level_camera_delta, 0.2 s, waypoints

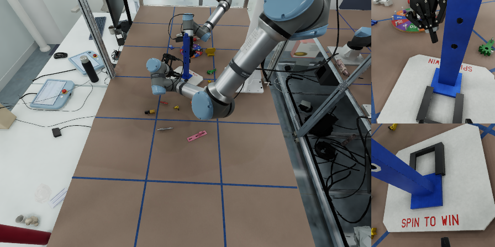R 28 938 1243, 4 81 -58, -67 45 59, 1. L -71 887 1022, 34 74 58, 89 -5 -45, 52. Camera 1006, 0 82 57, 100 0 0

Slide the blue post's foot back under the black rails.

R502515431488497498499 L500500500500500500499
